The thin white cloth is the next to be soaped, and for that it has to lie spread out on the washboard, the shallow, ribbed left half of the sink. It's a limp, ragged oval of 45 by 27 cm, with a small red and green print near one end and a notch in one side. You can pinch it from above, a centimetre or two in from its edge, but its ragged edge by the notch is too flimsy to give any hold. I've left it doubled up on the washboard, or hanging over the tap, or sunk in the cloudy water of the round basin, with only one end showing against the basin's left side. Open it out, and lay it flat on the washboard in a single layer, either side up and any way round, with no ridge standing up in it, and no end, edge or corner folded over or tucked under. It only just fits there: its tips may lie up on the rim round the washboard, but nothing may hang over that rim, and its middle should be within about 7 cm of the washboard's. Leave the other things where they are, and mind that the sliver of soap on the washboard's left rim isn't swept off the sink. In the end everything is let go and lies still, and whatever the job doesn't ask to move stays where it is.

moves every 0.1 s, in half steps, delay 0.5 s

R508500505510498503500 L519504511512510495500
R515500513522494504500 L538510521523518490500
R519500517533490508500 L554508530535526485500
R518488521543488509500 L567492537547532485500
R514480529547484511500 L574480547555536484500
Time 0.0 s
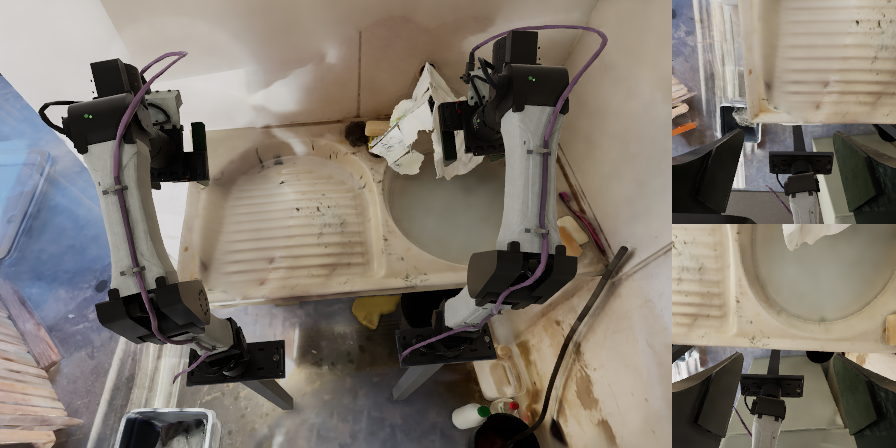C560 R563649375494589546600502509087 L426647360497588547600500505087

R512480533549482510500 L574478551557538484500
R511480537549480510500 L574480555557538482500
R511482537549480508500 L574478555557538482500
R509476539551478508500 L574474555559540482500
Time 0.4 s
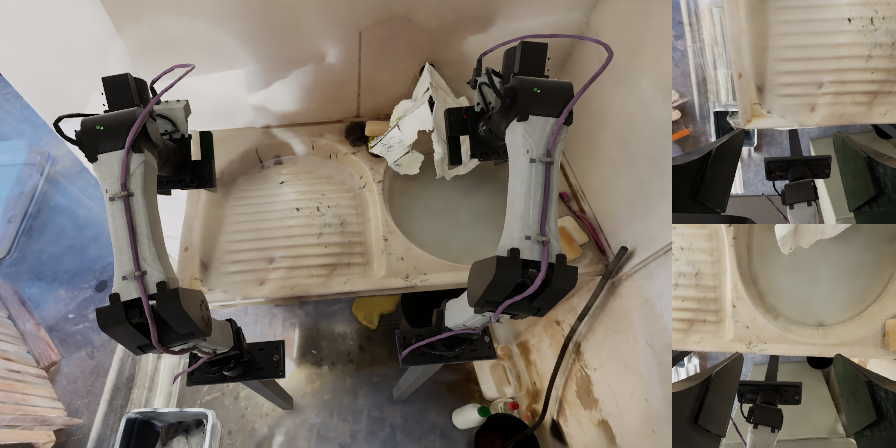C560 R566651375493586551600503509087 L429653361504587550600496500087

R509474537553478508500 L576468555561540482500
R509470537553478506500 L576466553561540482500
R509470535553478506500 L578462550561540482500
R509466535555478506500 L578460548563540481500
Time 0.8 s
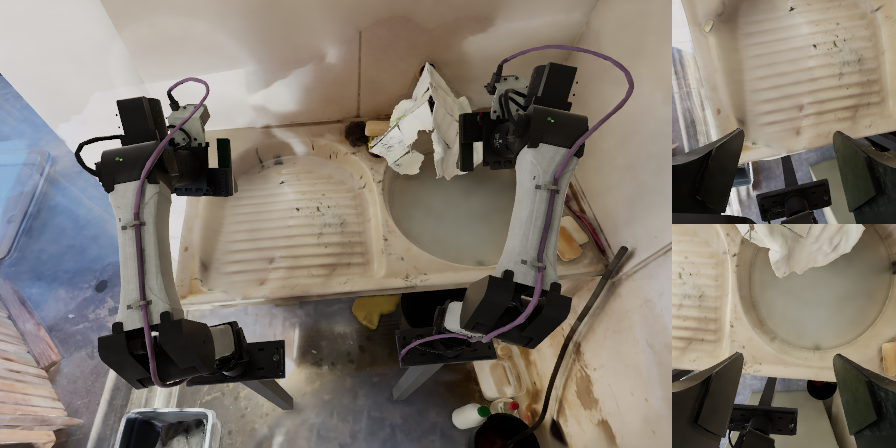C560 R570652377487575565599506512087 L438657365518575564598489484087

R510466533555478506500 L578456546563538481500
R508464531554478504500 L577454544563538479500
R508460529554478504500 L577448542563538479500
R506460528552478502500 L573446537561536480500
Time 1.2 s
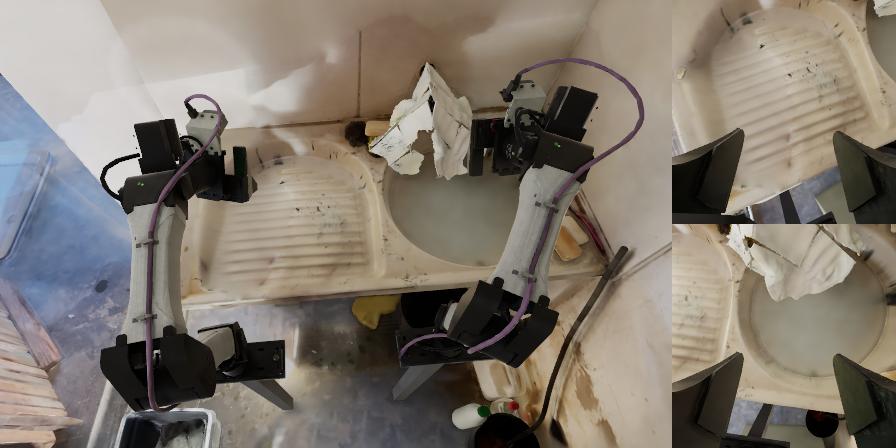C560 R574653380481560578598508517087 L447661371535559573593485467087

R504458522548480502500 L566444531557534482500
R499458518542482503500 L558448528549530484500
R493458511534486500500 L541452519537522489500
R493462509528486500500 L537458513531520490500
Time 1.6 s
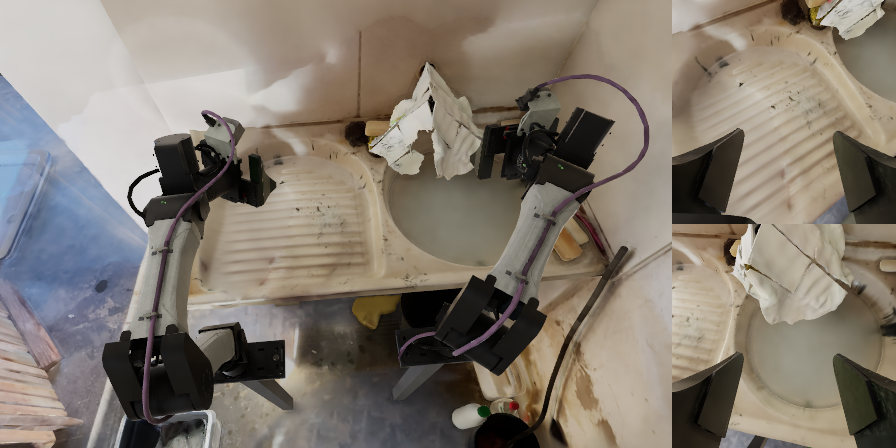C560 R578654384475543587597509523087 L457665378551540576586486450087

R492466505524488500500 L533462510529518490500
R496474502522490500500 L535474507525518490500
R496480502520490503500 L532480506522518492500
R498482502518490503500 L532476504522518492500
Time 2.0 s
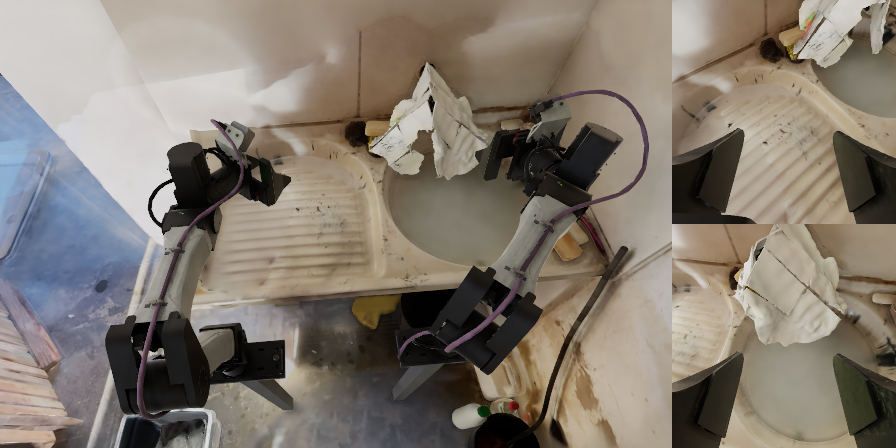C560 R581653387470526592595507529087 L464664383562521575578491438087

R498480502518490503500 L530474504522518492500
R498484502516492501500 L528476502520516493500
R496490500510492501500 L522478498516512495500
R496492500506494502500 L518478495514510497500
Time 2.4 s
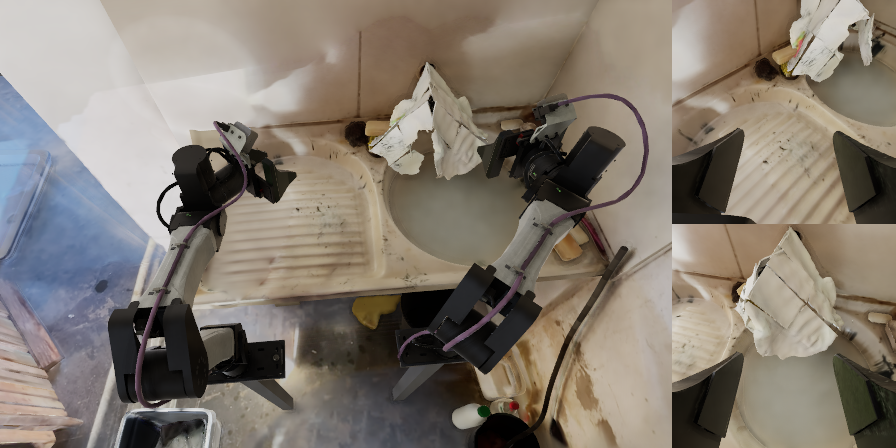C560 R582651388468518593595504532087 L468663385567512573574495433087

R496494498504494502500 L516478493510510497500
R498498498504496502500 L514482493508508497500
L514486493506508498500
L512488493504506498500
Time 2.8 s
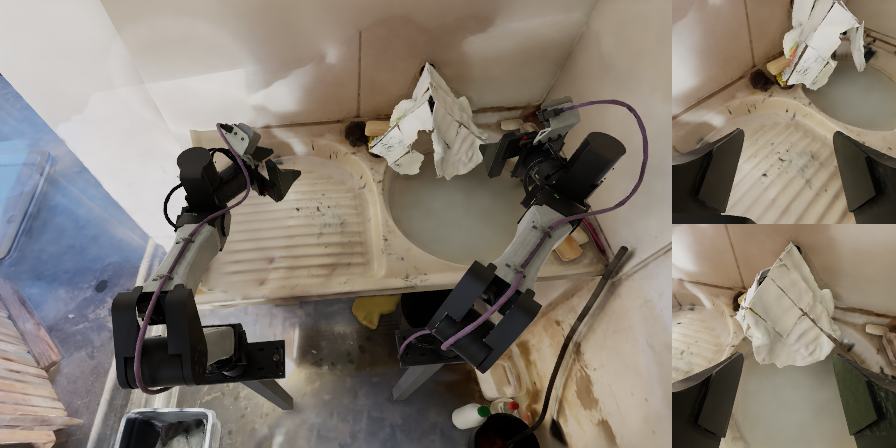C560 R582649389466511593594502534087 L470663387570506571571497430087

L508494495
L504498498
hold
hold
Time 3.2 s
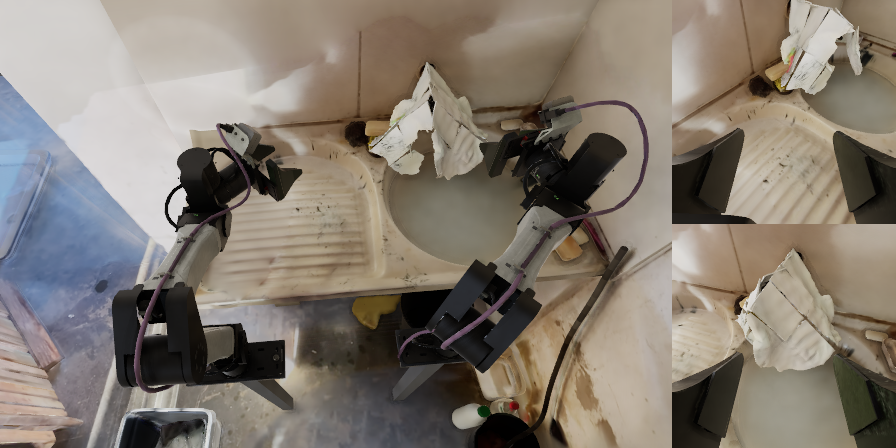C560 R582648389464508593593501536087 L471662387572503570570499428087

hold
hold
hold
R511524513491498515500
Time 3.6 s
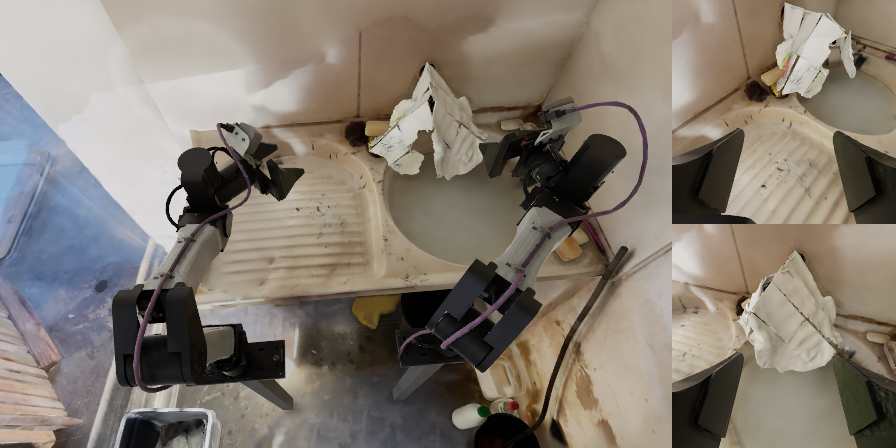C560 R582648389463508593593501537087 L472660386573501568568500427087

R522548524484494529500
R530568532479492542500
R528566532481490545500
R524554532485490545500
R522548532485488543500
R520550533485488545500
R523546534485488545500
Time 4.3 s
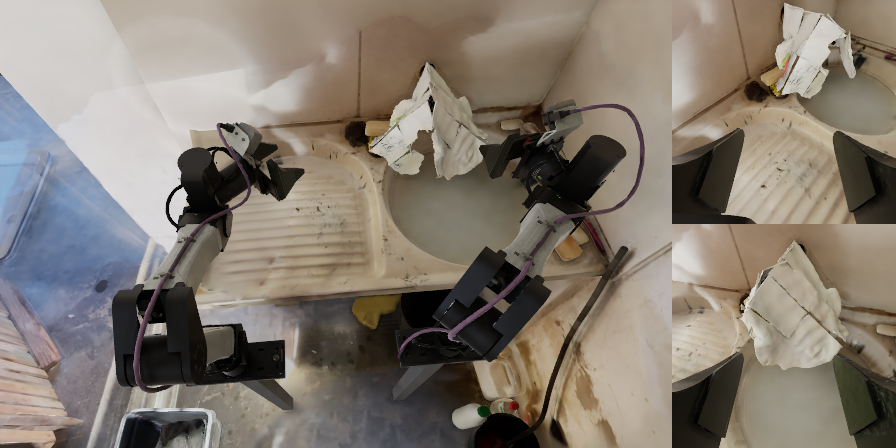C560 R584654391462510592592513537087 L472660386574501568568500426087

R523538538489488543500
R525534542489488541500
R523534544491488539500
R519538545489488541500
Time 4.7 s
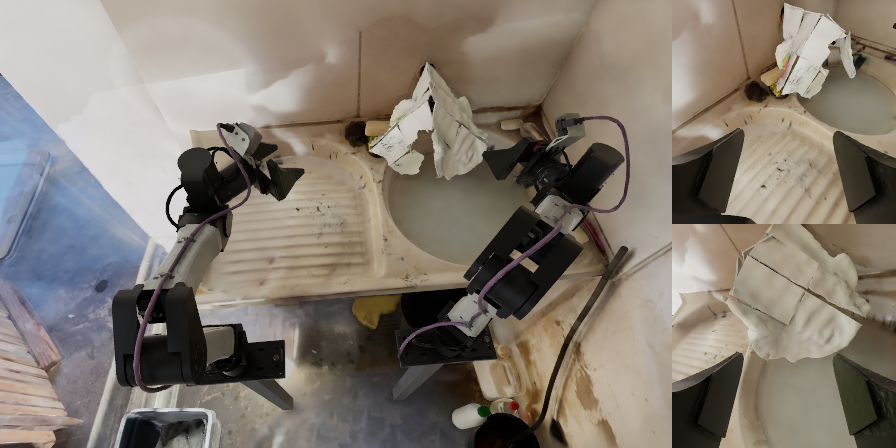C560 R590669396456511589584542536087 L472660386574501568568500426087

R512516531494490527500
R508514531496490524500
R506508532498490522500
R509520535496490522500
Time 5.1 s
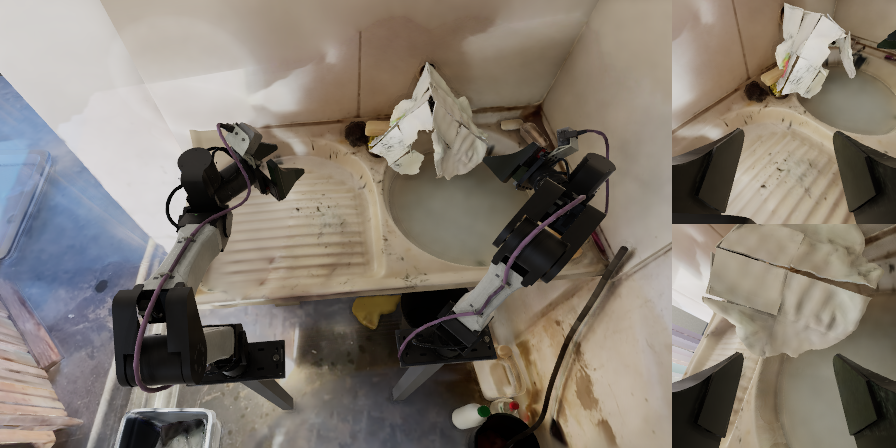C560 R593682402450509586568566532087 L472660386574501568568500426087

R504516524495492518500
R500508522497492514500
R500500524501492510500
R500504526501494510500
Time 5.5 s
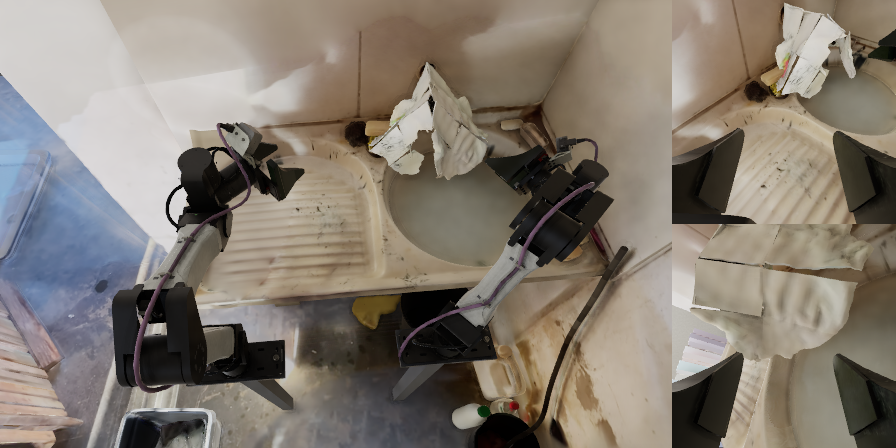C560 R596690406446505584553580529087 L472660386574501568568500426087

R498510522499494510500
R497508520497494510500
R500504522499494508500
R500504522498494506500
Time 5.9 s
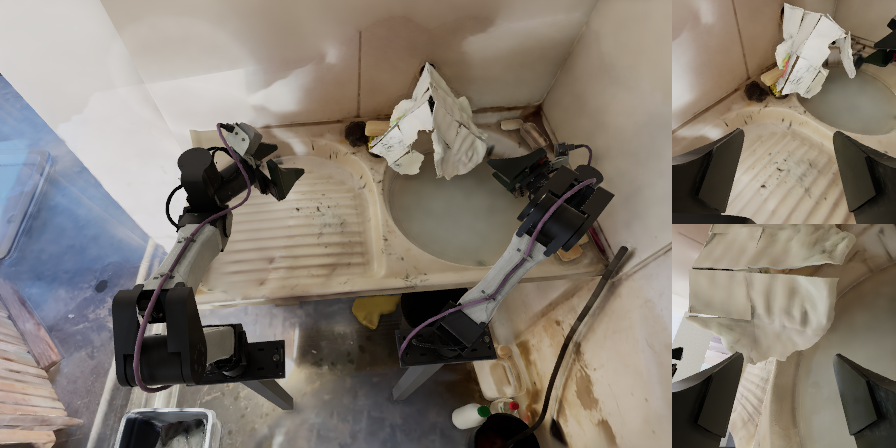C560 R597695408445503583543587526087 L472660386574501568568500426087

R497508520499494508500
R495506518498494506500
R495504516
R495498514
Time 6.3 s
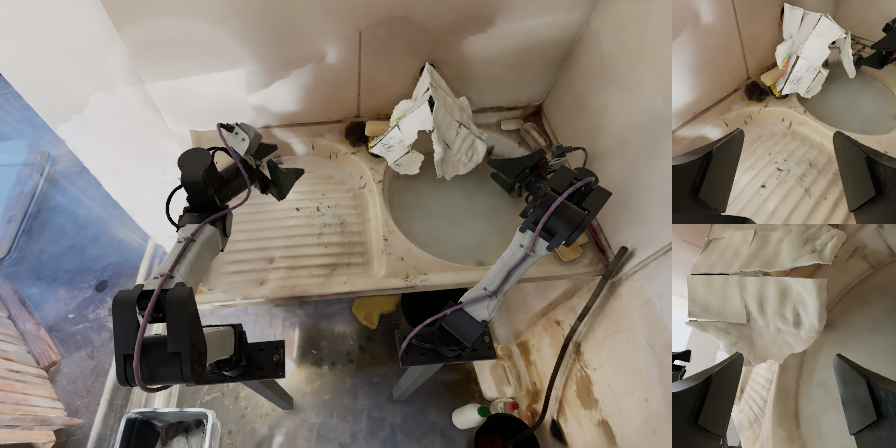C560 R598698410444501583537590524087 L472660386574501568568500426087

R497494514
R497496514
R497498514
R497500510
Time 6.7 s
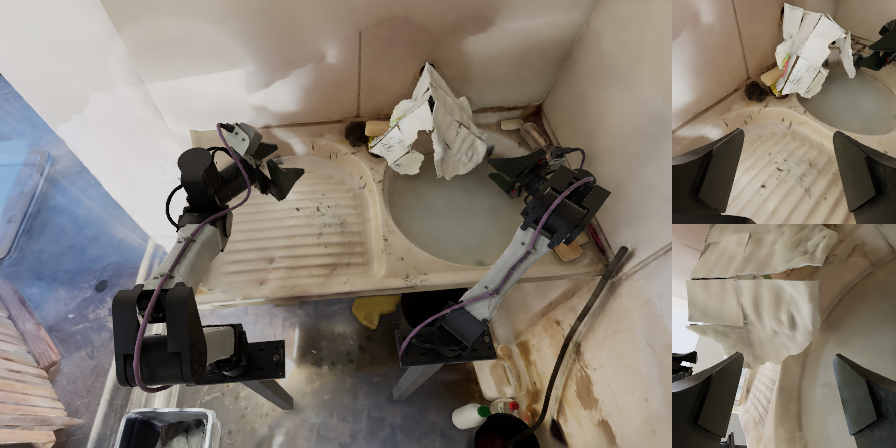C560 R598700411443500582532592523087 L472660386574501568568500426087

R498502504
hold
hold
hold
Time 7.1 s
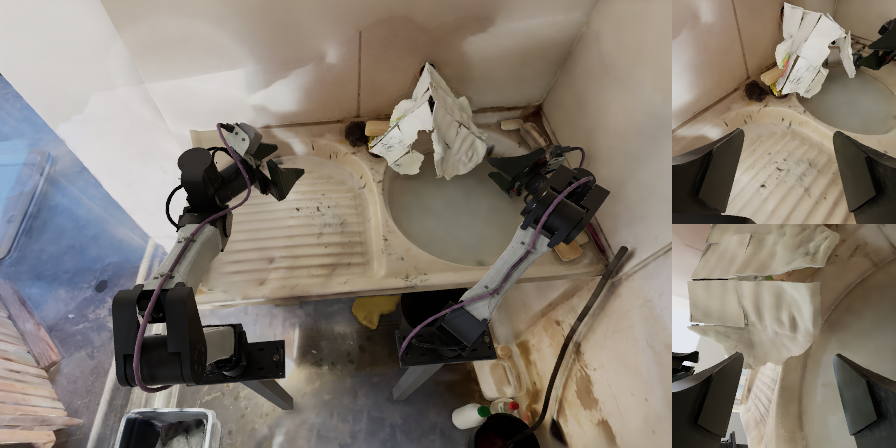C560 R598699412442499581532592524087 L472660386574501568568499426087

hold
hold
R495506516
R488510531
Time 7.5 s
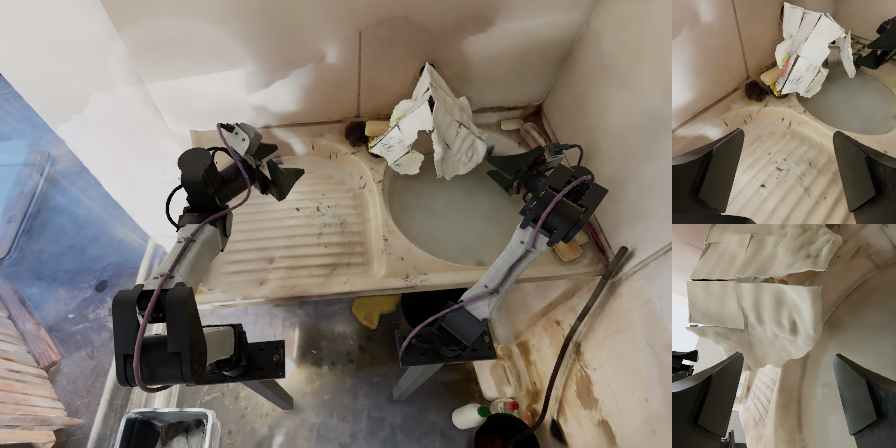C560 R598699413441499581532591525087 L472660386574502568568499426087

R477510546
R470506552
R472502554498506502500
R476502556498510502500
R482504553496510504500
R484506551494510504500
R495504536494510504500
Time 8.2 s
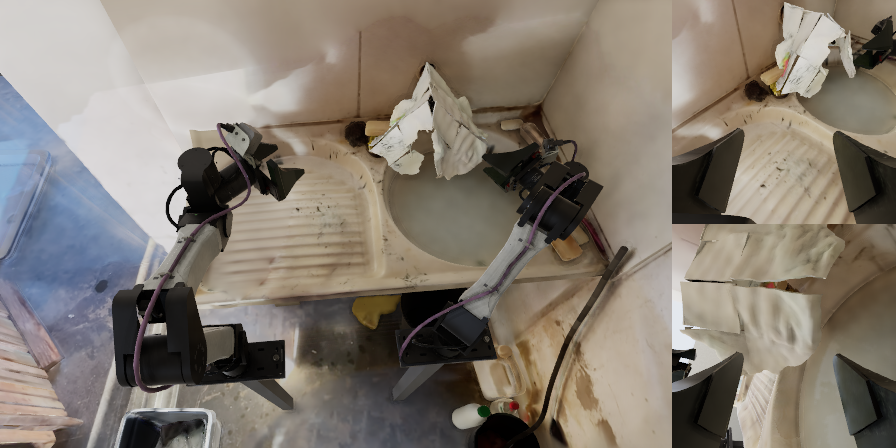C560 R595700417438499579532591527087 L472660386574502568568499426087

R502502522494512504500
R507498510494512504480
R506492504494510502480
R504488500494508502471
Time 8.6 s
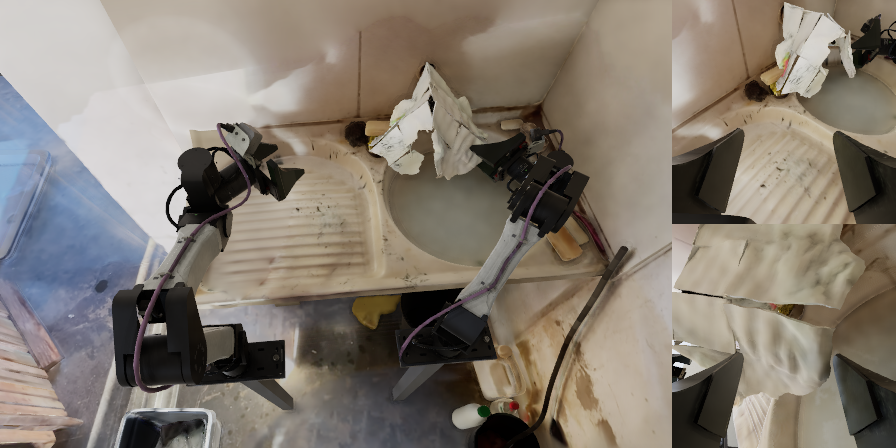C560 R589700424437498578533590529087 L472660386574502568568499426087

R502482498496508502483
R500474496498508500473
R498466494500508500483
R497458492500508500473
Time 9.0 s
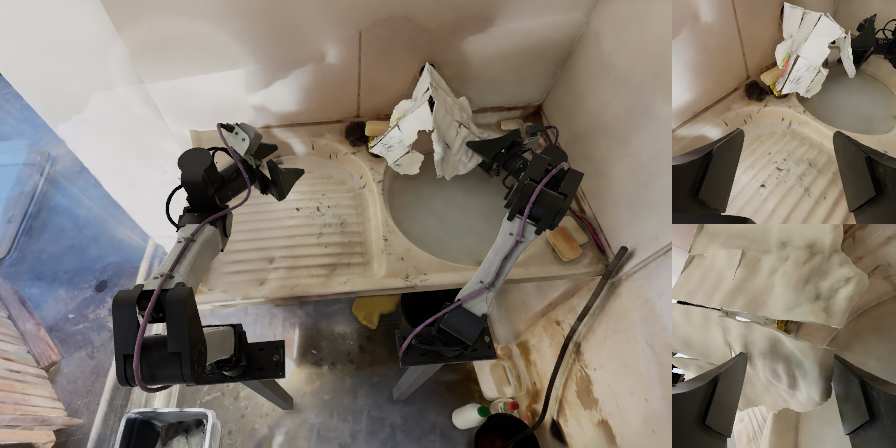C560 R587700427438498578533590528073 L472660386574502568568499426087

R497452492502508498482
R498452494502508498473
R497454492502506498481
R498460494502506498489
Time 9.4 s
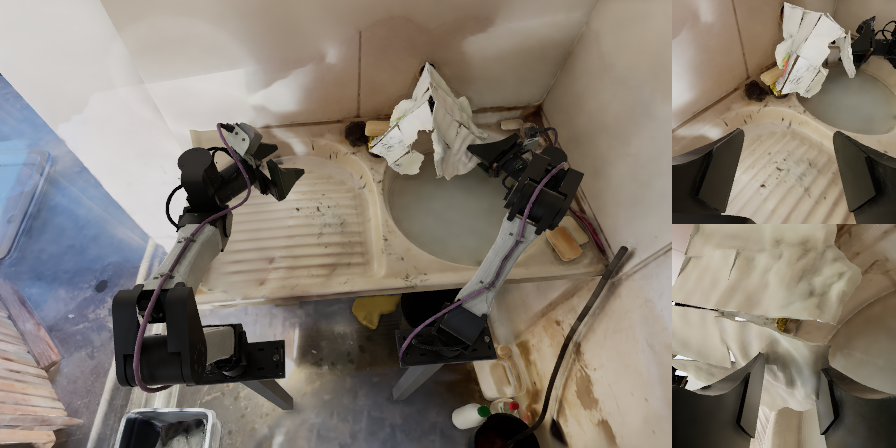C560 R587701426438499579531592525039 L472660386574502568568499426087

R496468496502506500492
R498470496502506498492
R498468498502506498492
R498468498504506498492
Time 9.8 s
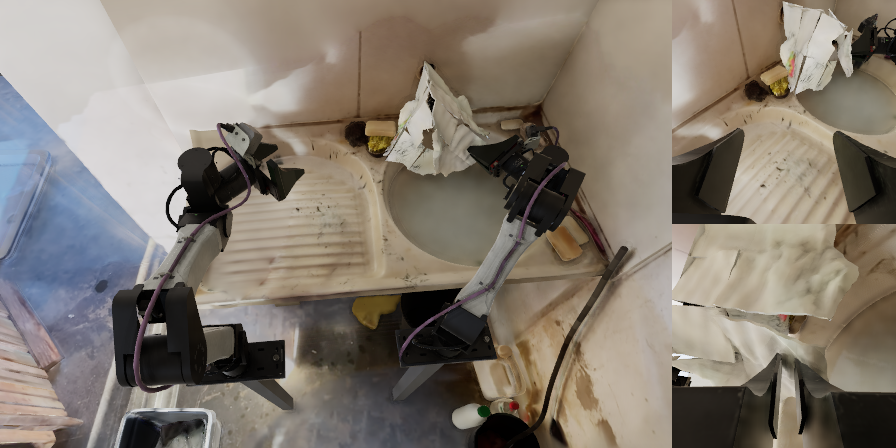C560 R587698425439499579531592525010 L472660386574502568568499426087

R498466498504506498492
R500468500504504496492
R500474502504504496492
R500488502
